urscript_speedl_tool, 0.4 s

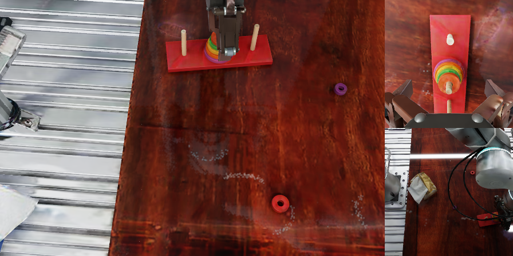R 48 506 428, 0 100 0, -11 0 99, 95. Camera 557, 0 89 45, 100 -1 0

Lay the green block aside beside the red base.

speedl(in_tool([0.000, 0.000, -0.001, 0.00, 0.00, 0.00]), a=5)
rq_move(109)
